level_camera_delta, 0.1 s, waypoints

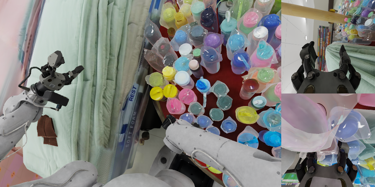R -149 865 -38, 0 100 0, 60 0 80, 65. L -452 401 208, 77 10 63, 3 98 -20, 75. Camera 977, -43 88 18, 90 44 0

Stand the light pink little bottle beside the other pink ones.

R500474500500500500501 L500500500500500501501
